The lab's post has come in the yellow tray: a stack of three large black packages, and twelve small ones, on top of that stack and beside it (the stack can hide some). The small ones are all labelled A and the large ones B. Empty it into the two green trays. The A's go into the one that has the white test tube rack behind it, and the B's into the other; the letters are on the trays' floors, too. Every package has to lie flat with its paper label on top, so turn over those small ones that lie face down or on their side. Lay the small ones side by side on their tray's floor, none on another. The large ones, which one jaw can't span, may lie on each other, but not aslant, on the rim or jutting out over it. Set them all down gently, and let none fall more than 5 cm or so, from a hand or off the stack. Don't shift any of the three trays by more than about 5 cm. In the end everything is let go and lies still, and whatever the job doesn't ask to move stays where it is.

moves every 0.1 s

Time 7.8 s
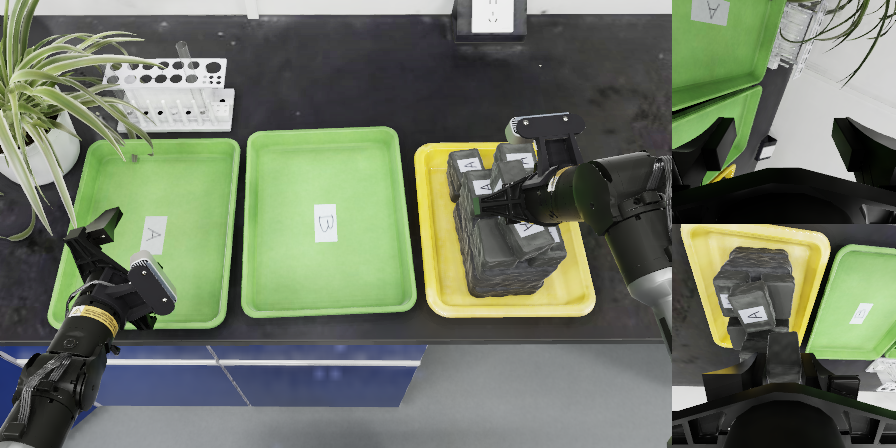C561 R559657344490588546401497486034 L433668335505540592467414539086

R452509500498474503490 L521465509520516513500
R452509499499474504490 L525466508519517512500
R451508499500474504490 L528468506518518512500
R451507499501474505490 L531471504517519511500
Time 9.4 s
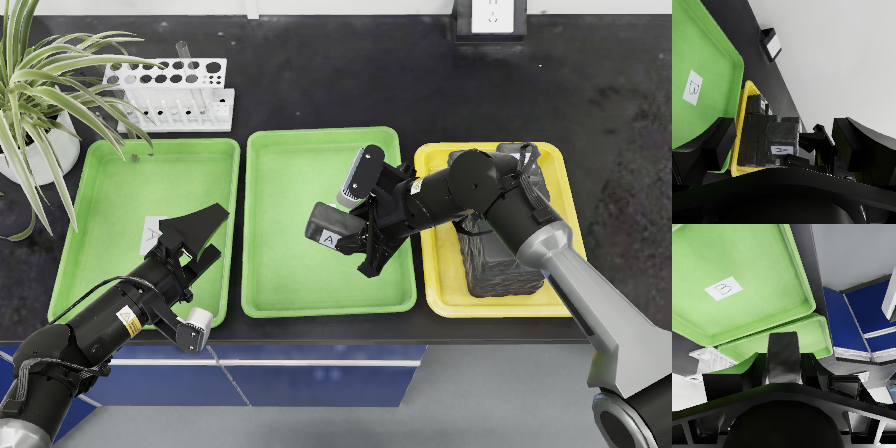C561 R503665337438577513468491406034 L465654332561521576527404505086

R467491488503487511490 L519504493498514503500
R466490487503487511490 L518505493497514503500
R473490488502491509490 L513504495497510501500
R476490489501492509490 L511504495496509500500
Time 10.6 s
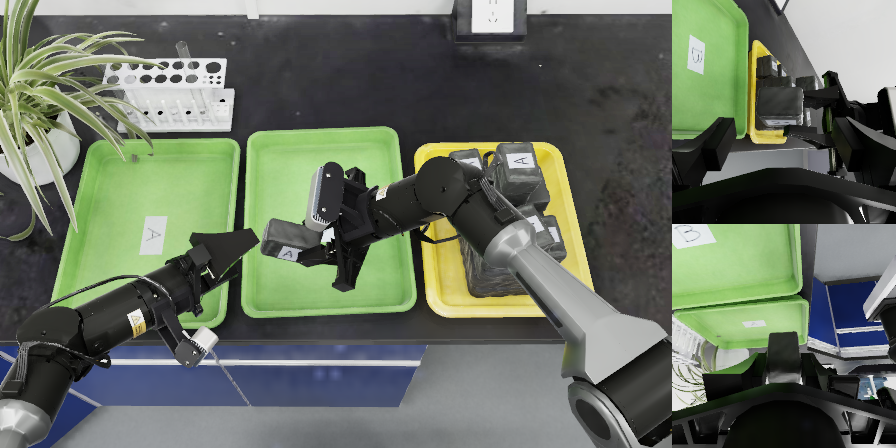C561 R490665333428569505491497400034 L472658326573532560540408500086

R488488491498498507490 L503501501497502497500
R490488491498498506490 L503501502497502497500
R491488491497499506490 L503501502497501497500
R491489491497499506490 L502500502497501497500
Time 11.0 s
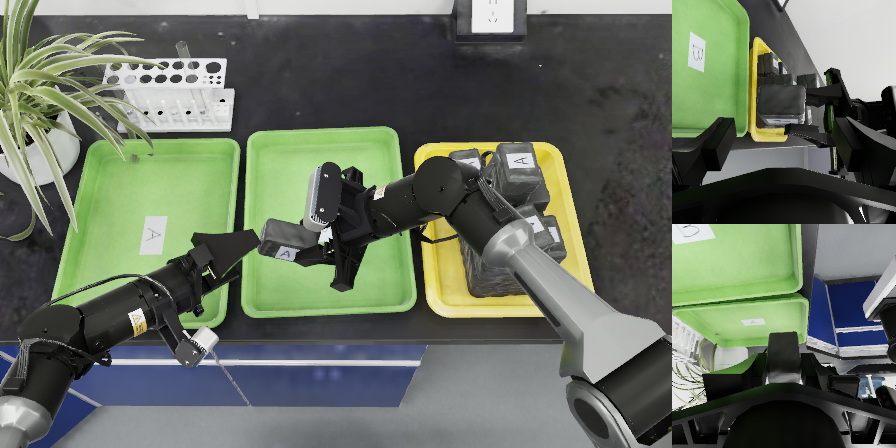C561 R489665333428569505491497400034 L472659326574532559540408501086

R491489491497499506490 L502499502498501497500
R493490492498499505490 L501499501498501497500
R496493495499499503490
R498495497
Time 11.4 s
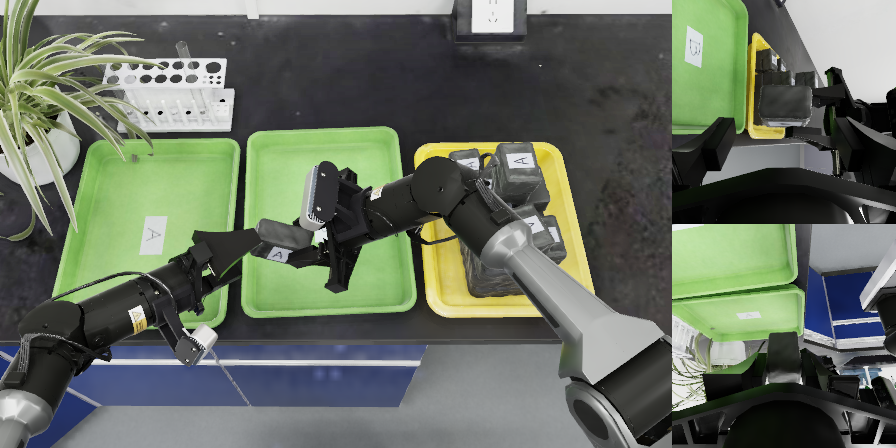C561 R487663332425566503492495400034 L473659326575532558538407502086

R500496497
R500497498
R500498498
R501499498
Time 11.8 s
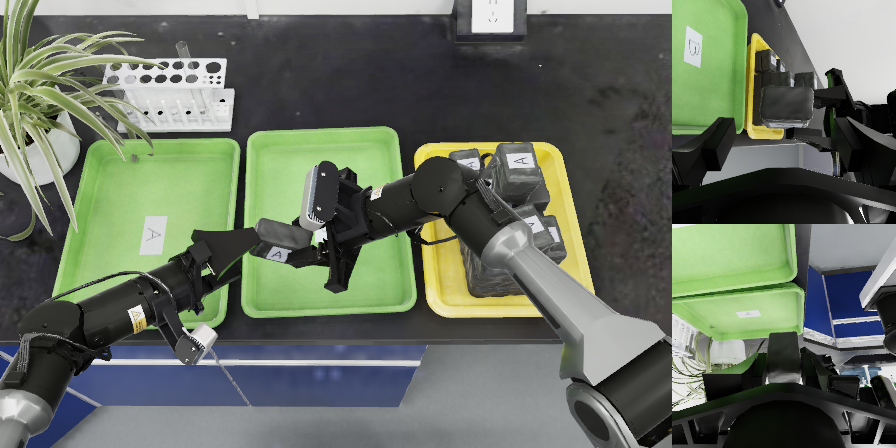C561 R487663331425566503492495400034 L473659326575532558537407502086

hold
hold
hold
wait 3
L506502505
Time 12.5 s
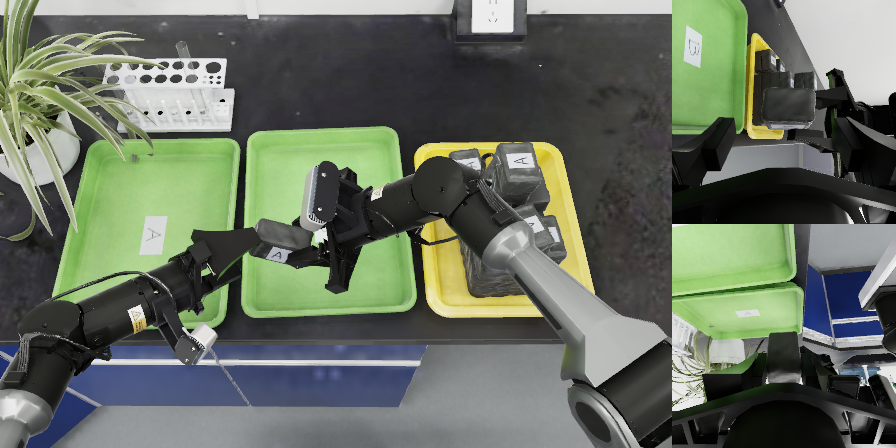C561 R487662331424565503492496400034 L473659326575531558537407503086

L511505510501500500500
L512506512
L508504509
L507503507
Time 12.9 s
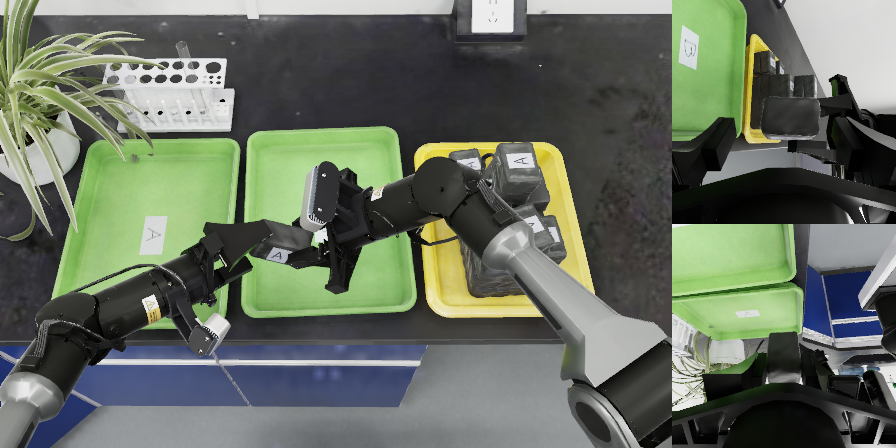C561 R487663331425566503492495400034 L476661330575531558536407503086

L508502505
L508502505502501502500
L508502505502501502500
L508502504502502502500
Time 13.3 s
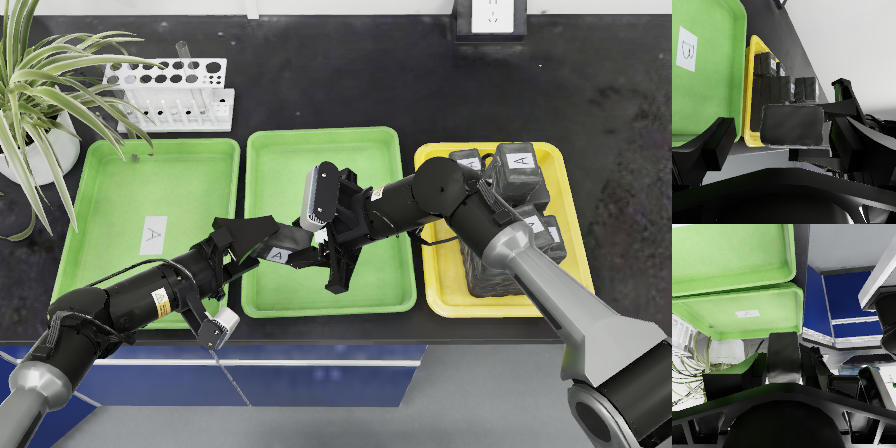C561 R487663331425566503492495400034 L478662332575531558536407504086

L508501503502502502500
L508500502503501502500
L506499500503501501460
L504499499503501501460
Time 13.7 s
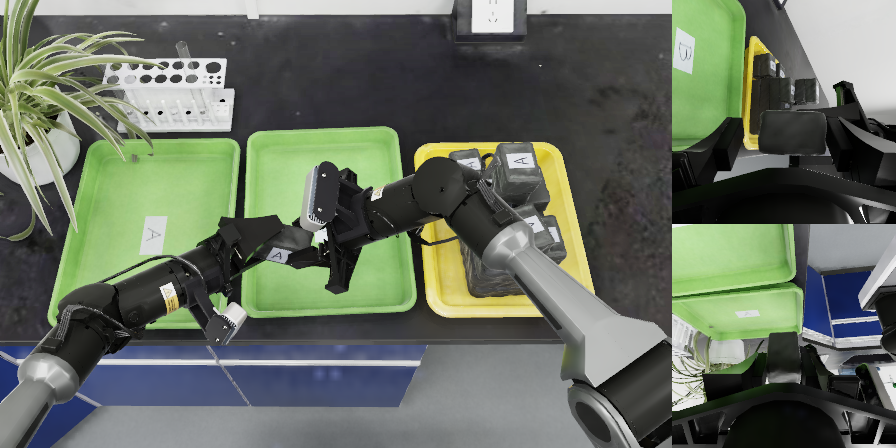C561 R487663331425566503492495400034 L480662333575530558535407503062

L502499498502502502460
R499498501 L501503497501501503460
R499498501 L500502497501501502460
R499498501 L500502497501501503460
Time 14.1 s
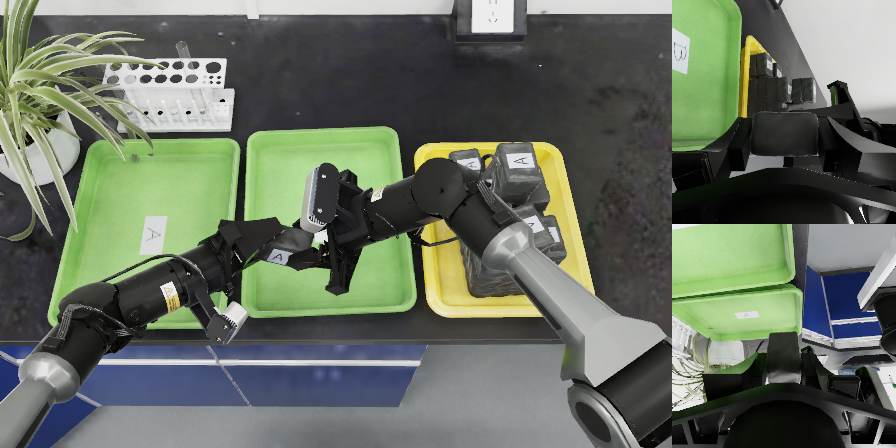C561 R487663331425566502492495400034 L480661333576530558535406502053

R499498501 L500502497
R499498501 L500502498
R499498501 L500502498
R499498501 L500502498
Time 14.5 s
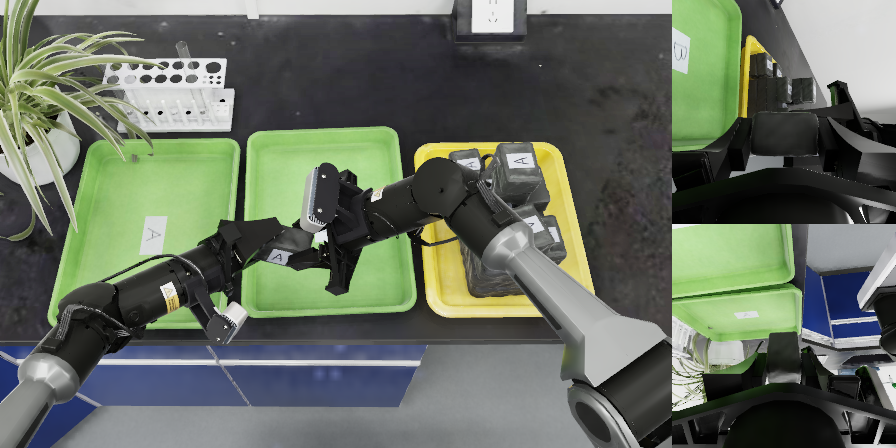C561 R487663331425566502493495400034 L480661333576530558535406502053

R500499501 L500502498
L500503499
L501503499
L500503499
L500503499
L501503499
L500502499
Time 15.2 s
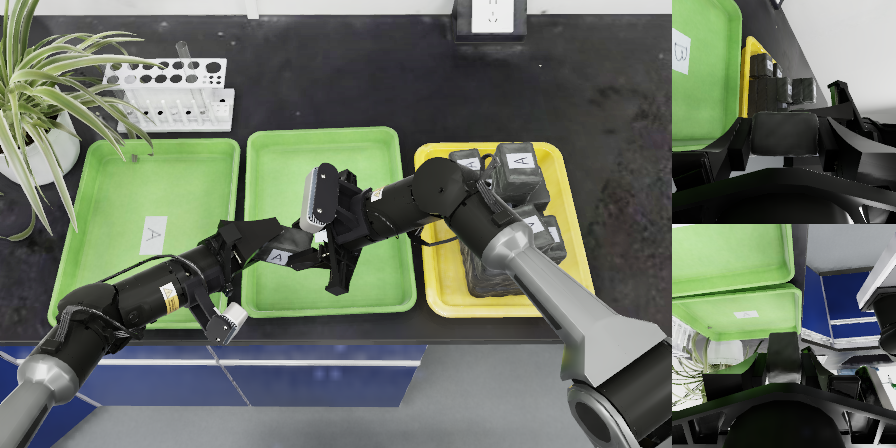C561 R487663330425566502493495400034 L480661333575530559536407502053

L500502499
L500502499
R500499501500501501521 L500502499
R500499501500501501521 L500502499
R500499501500501501516
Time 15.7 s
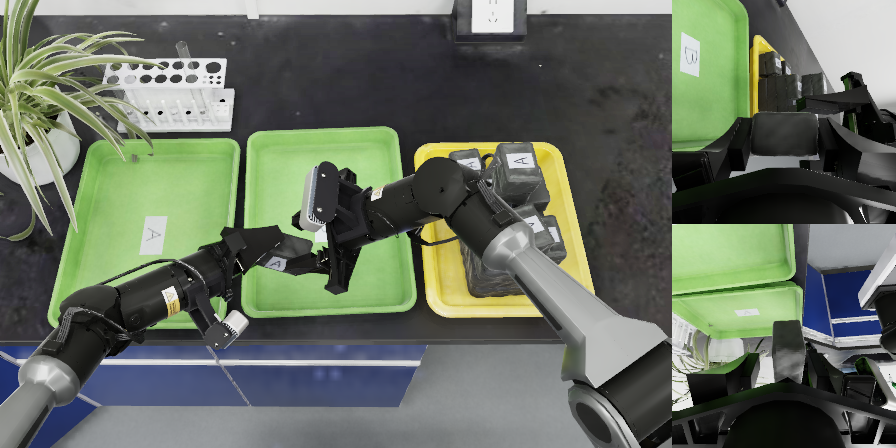C561 R486662331424565503493496400052 L480664332574534557543410498053

L502493502497499494490
R509498500 L496487499497498492490
R516492499 L490486495497498493490
R527490504498503497500 L483493496493494492490
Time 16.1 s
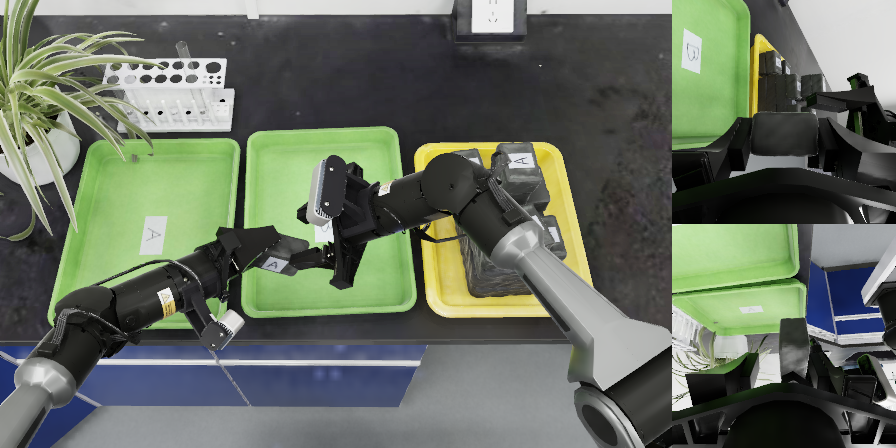C561 R489659332423564505491497400053 L478663332575534558540408502053

R536491508496507495500 L479502497489490491490
R531496507495506494500 L483505499489491492490
R531503512495510493528 L483507502488489491490
R532509517494514492528 L482509504487488491490
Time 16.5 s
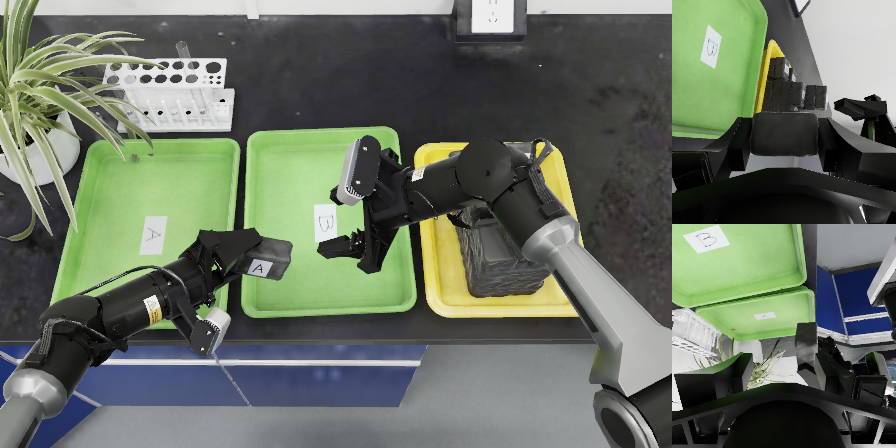C561 R498656335426567509483495402065 L473666331571536560534407515053

R527510515494513493515 L485507504489489492490
R529512518494515493500 L483508505489488491490
R533512520495517492500 L482511506487487491490
R528511517496514493500 L484509506489488492490
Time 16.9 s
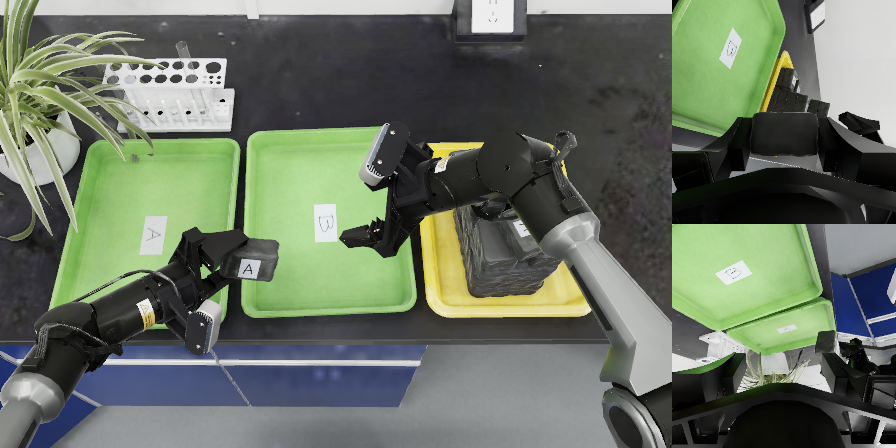C561 R507658341433572517466491407080 L468670332567539563525408530053

R530510519496516493500 L483510507488487491490
R534511522497518493500 L481513507487486490490
R529509519498515494500 L484511507489488491490
R532508521498517494500 L483512507489487491490
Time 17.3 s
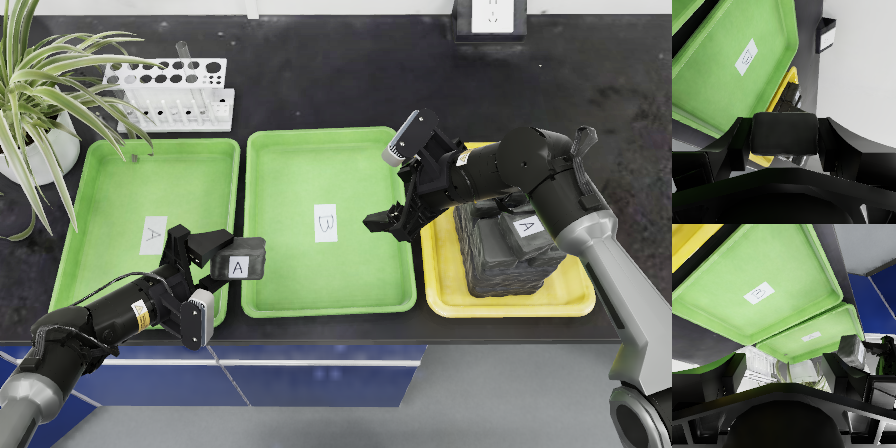C561 R518659347442577526448489416080 L463674333561543566514411544053

R536509522498518494500 L482513508488485490490
R531507519499516494500 L484511507489487491490
R535506520500517494500 L483511507488486490490
R538506521500519494500 L481512507488485489490
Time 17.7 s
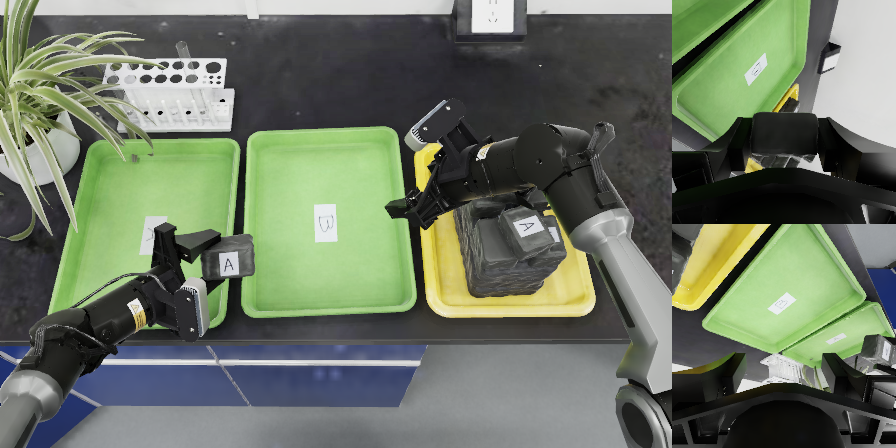C561 R527660352450580533433489427080 L459678335556546569501417555053

R533506519500516495500 L484511506490487491490
R536505519500518495500 L483512507490487491490
R540505520501519494500 L481512507489485490490
R535504518501517494500 L483510506490487491490
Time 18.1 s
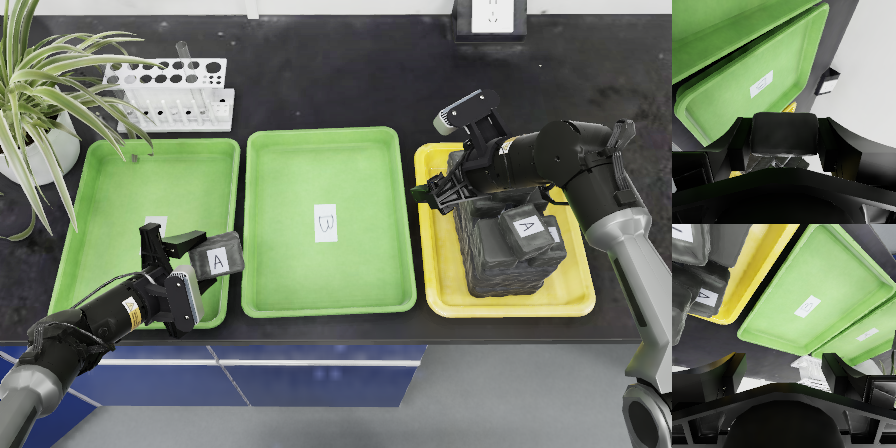C561 R538660356460582540420489441080 L453683337550550571486424563053

R539503518502518494500 L482510507490486490490
R543502518502519494500 L481511508490485489490
R538501516503516494500 L483509507492487491490
R541500516503518494500 L482509508492486491490
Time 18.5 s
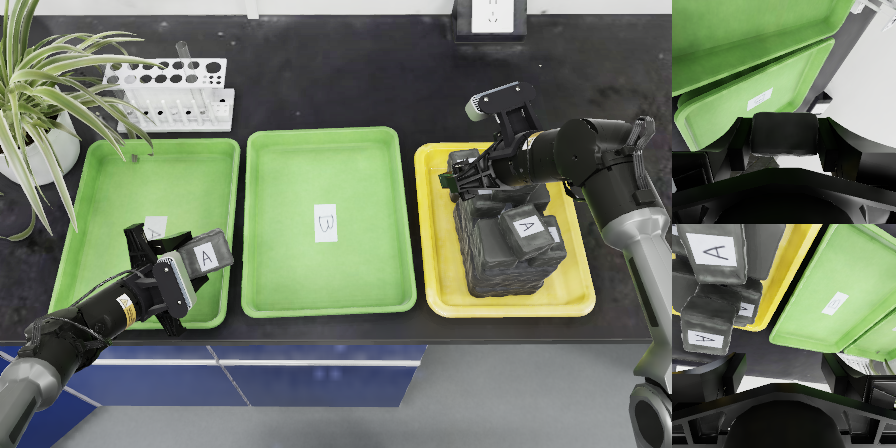C561 R548660360470584546410491457080 L448687338544553572471432568053

R544500517504519494500 L480510508491485490490
R539500515504516494500 L482508508492487491490
R542499515504517494500 L481507510492486491490
R546498514504519494500 L479506512492485490490
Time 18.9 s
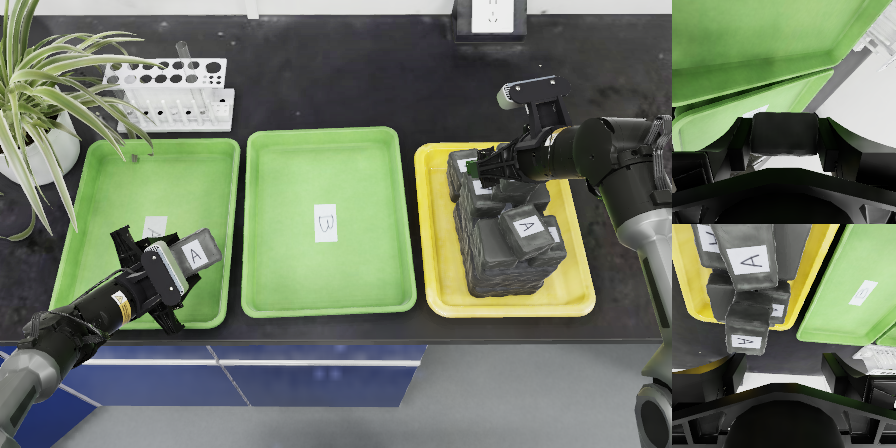C561 R559659362480584551403493475080 L443691340538558572456443569053

R540499513504516494500 L482503511495487492490
R537497512505515494500 L478503513494485491490
R536497511505513493500 L475504516494483489490
R528497509504509494500 L470506519493480487490
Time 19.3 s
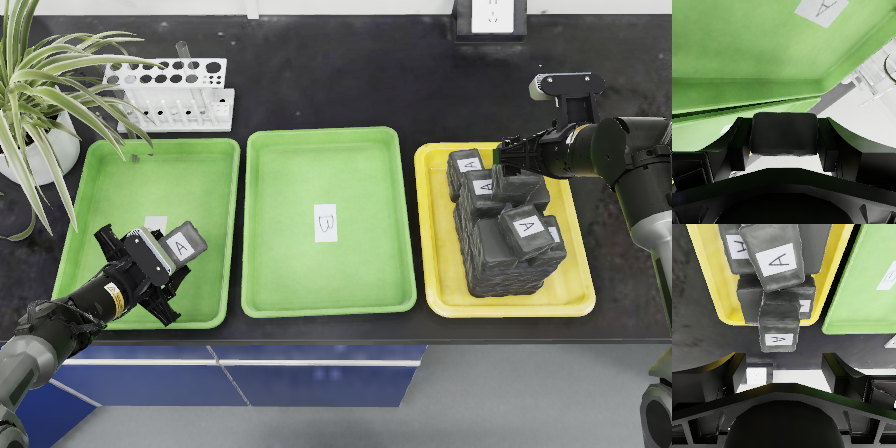C561 R568658364490583555401494491080 L436695344531561573439454565053

R520499508504505493500 L468506520493479487490
R513500507503502494500 L467504522494479488490
R511500507503501494500 L466502524495478488490
R510500507503501494500 L465501526496478487490
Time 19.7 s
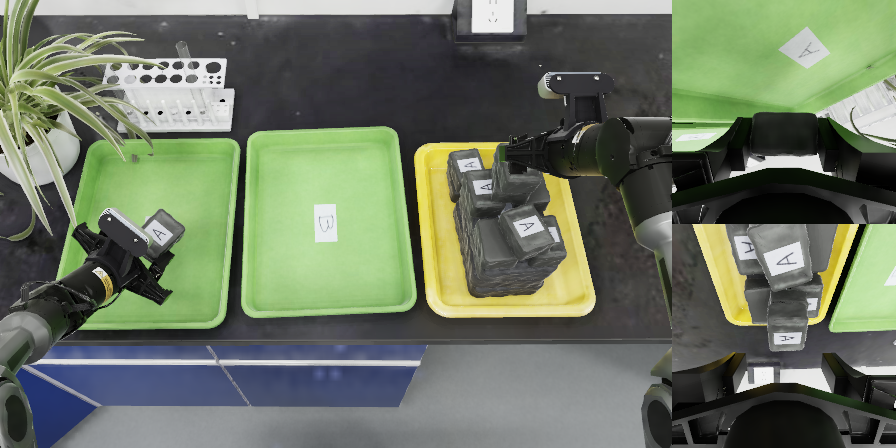C561 R570658364492583555400494494080 L426699350522565573420469551053

R510500507503501494500 L464500528497478487490
R509501506503500494500 L463498529498478487490
R505501504502500496500 L463497530499478488490
R502502502 L462495531500478488490
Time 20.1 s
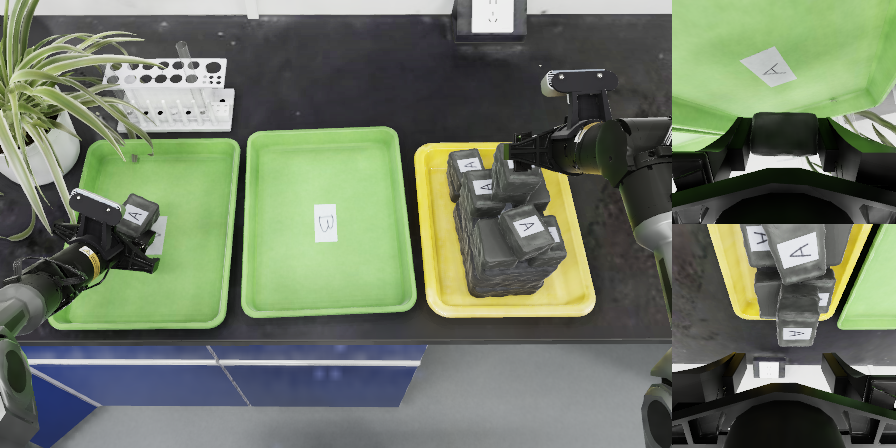C561 R572657366496582558400499494080 L416702359513567573406485531053

R501502501 L462494532501478489490
R499502500 L472491523502484493490
R499502500 L472492522503485493490
L468493525504484493490
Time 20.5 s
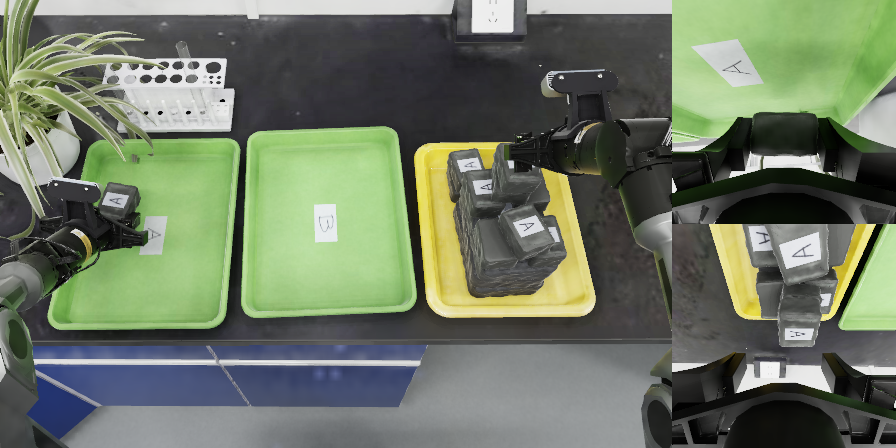C561 R573658366496582558400500494080 L407705367505567574401496511053

L473491521504487495490
L478493515504490497490
L484496510505494499490
L488501507505497501490
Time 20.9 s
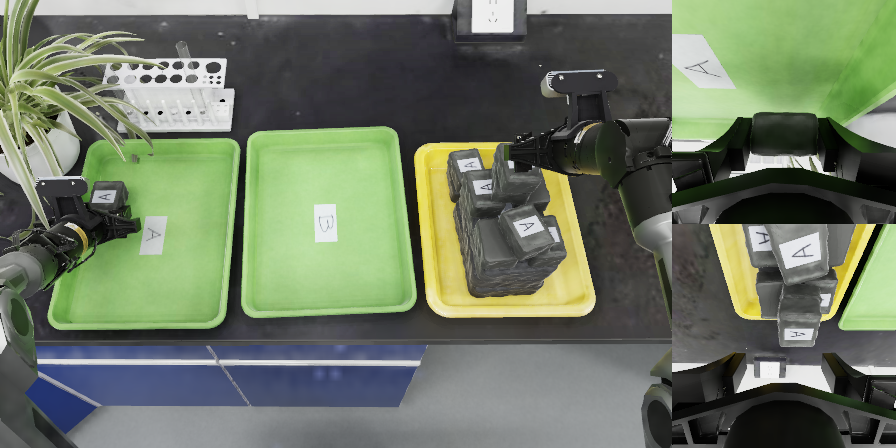C561 R572658366496581558400500494080 L402710370501568573400502499053

L492502505505499502490
L496499505505501502490
L499494505506502502490
L500491505506503502490
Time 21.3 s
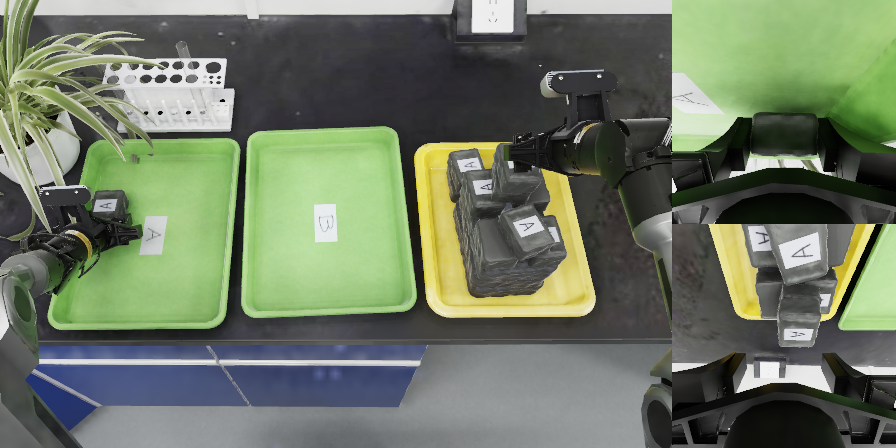C561 R572658366496582558400500494080 L400717370498569572400502496053

L500489506507503503490
L499490505506503502490
L499492504505503502490
L500492503505502501490
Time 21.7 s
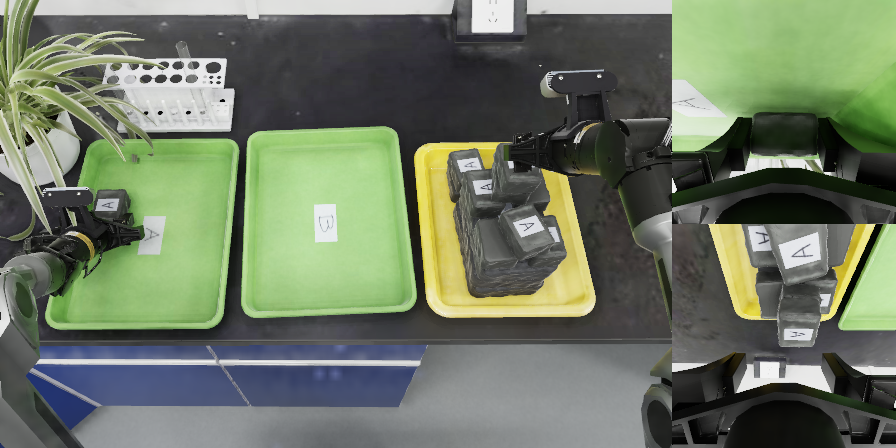C561 R572658366496581558400500494080 L400718371499567574400502497053

L500492505505502502490
L500494506505503502490
L500493504504503502490
L500492502503503502490
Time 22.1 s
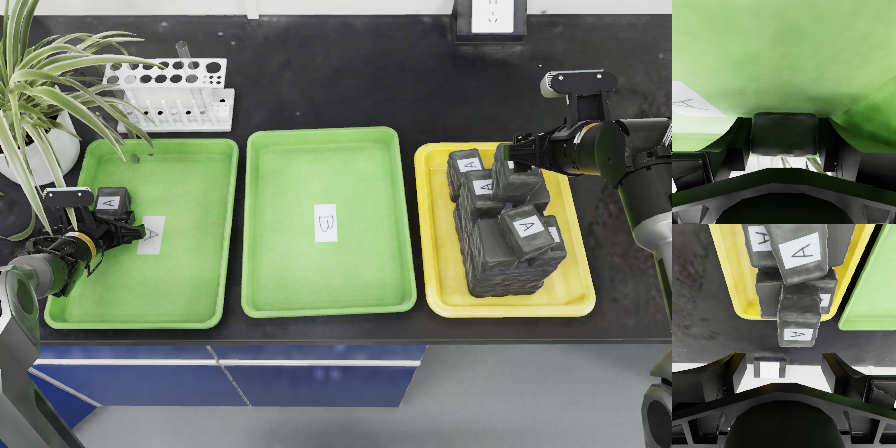C561 R572658366496581558400500494080 L400718372499565576400502497053

L500492501502502502490
L500492501502502502490
L499492501502502502490
L499492501502502502490
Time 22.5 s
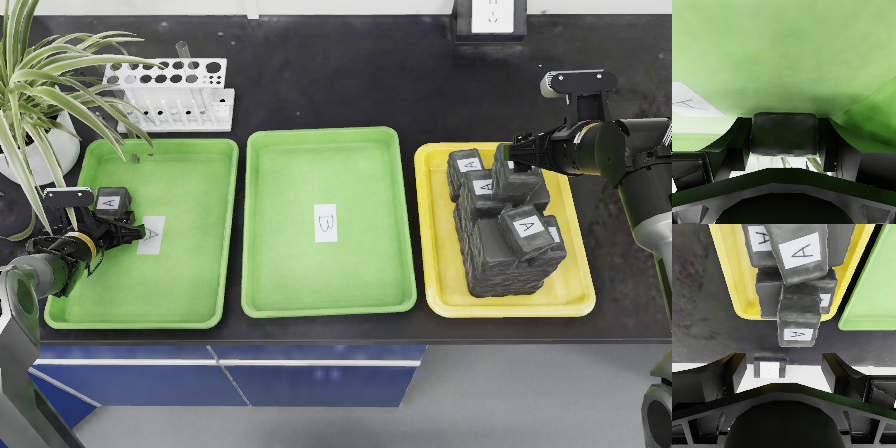C561 R572658366496581558400500494080 L400718372499565576400502497053

L499492501502502502490
L500493501501502502490
L501493501
L500494501
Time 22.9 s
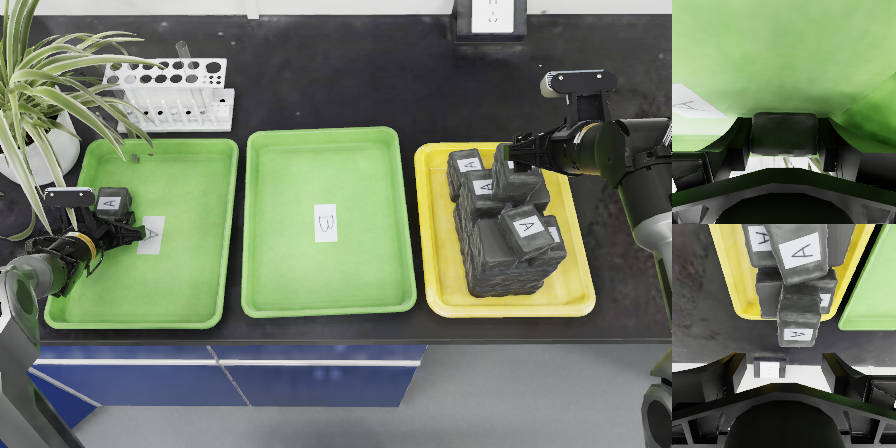C561 R572658366496581558400500494080 L401718372500565576400500499053

L500494501
L500494502
L500495502
L500495502
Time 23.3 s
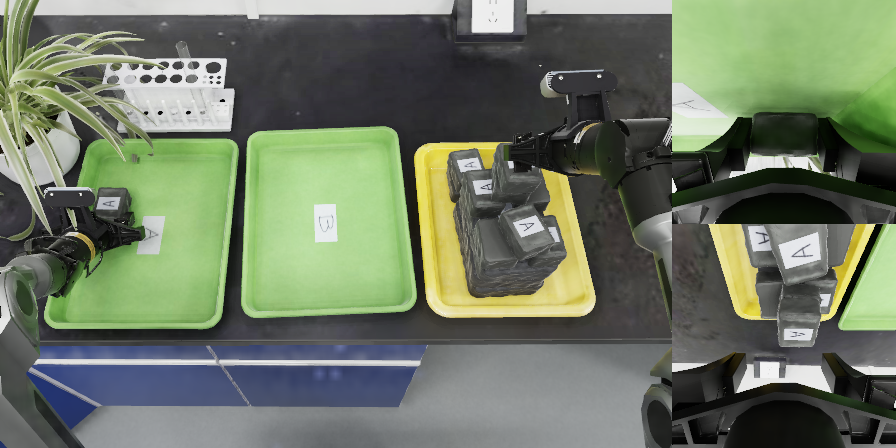C561 R572658366496581558400500494080 L400718372499565576400500499053

L500496502
L500497502
L500498502
L500498501
L500498501
L500499501
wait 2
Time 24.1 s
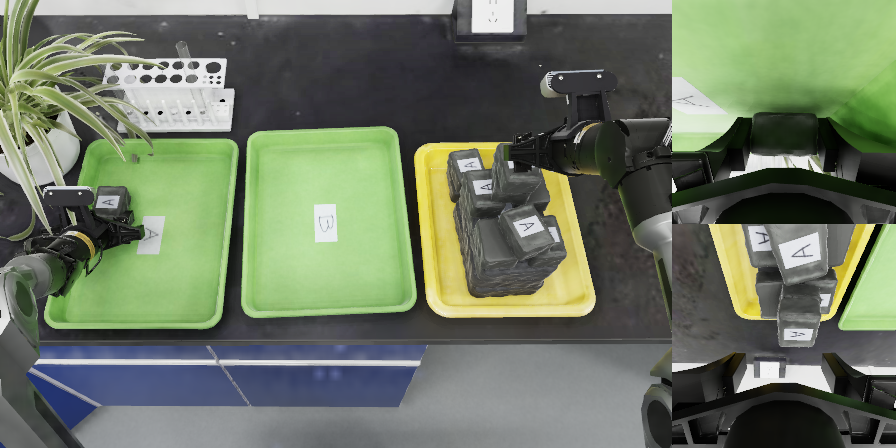C561 R572658366496581558400500494080 L400717372499565576400500499053

R492501500 L500499501501500500514
R484502501 L500499501501500500510
R484509501 L500500500500500500508
R486516500499500500500 L499501499
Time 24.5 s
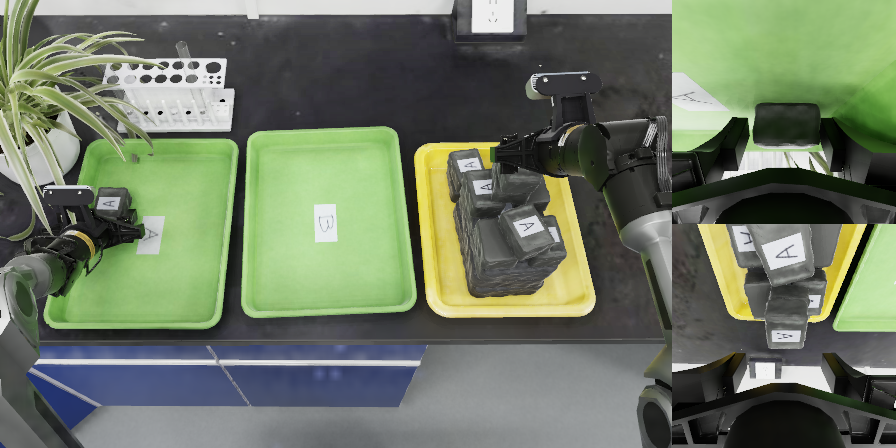C561 R568660366496582558400500493080 L401716373500564577400500500062

R492522500
R497525500
R500530501499500500500
R500534502
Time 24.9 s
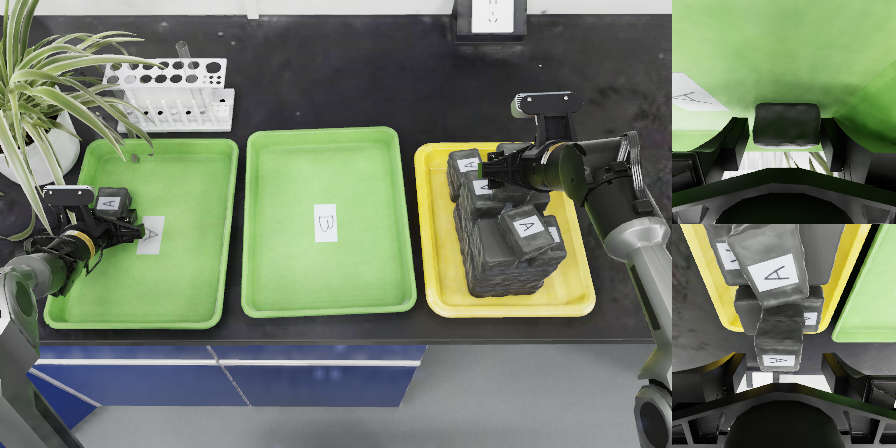C561 R566669365496583556400500493080 L401716373500564577400500500062

R501531502
R501526502
R501513502501500500460
R501503502501500500460
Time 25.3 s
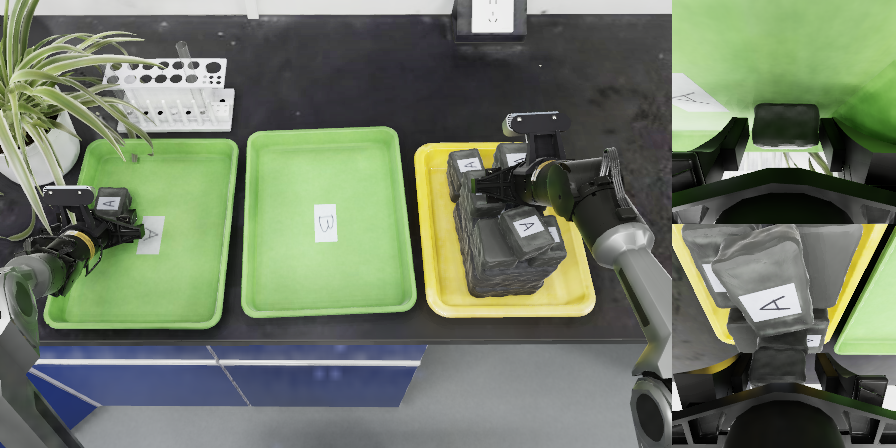C561 R566677365496583556400499493060 L401716373500564577400500499062

R501496502501500500460
R501494501501500500460
R502486501501500500460
R502477501501500500460
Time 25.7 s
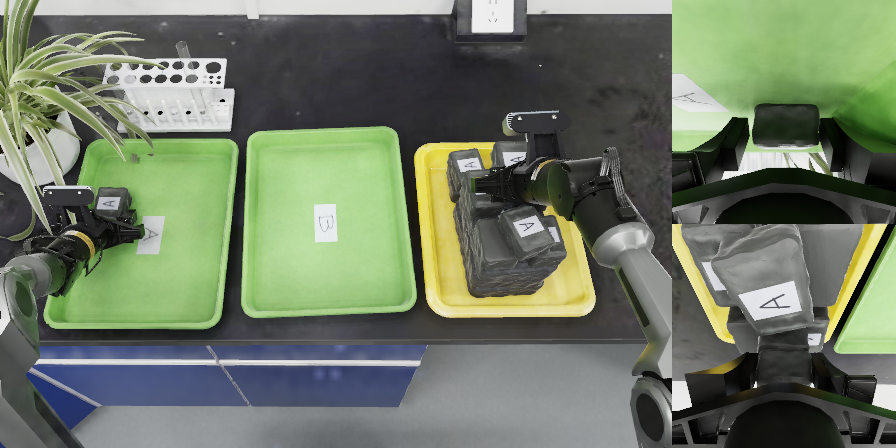C561 R566676366496583556400500493053 L401716372500564577400500500062

R498470502502498498490 L500491499
R494467503502495497490 L501483498
R484474505503488494490 L502476497
R477483507504483490490 L504475496500502500500
